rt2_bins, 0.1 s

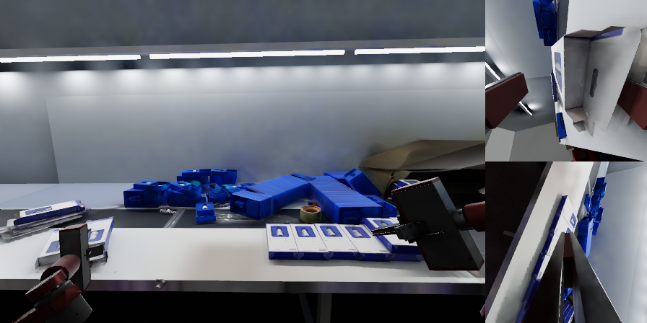R 558 -315 176, 71 50 -50, 41 29 87, 0. L 712 468 59, 90 36 -26, -24 -9 -97, 91. Base. Camera 70 0 432, 98 -1 -18, -1 -100 -1

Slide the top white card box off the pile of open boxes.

0 128 128 128 128 128 128 255 131 129 128 128 128 128 1 128 128 128
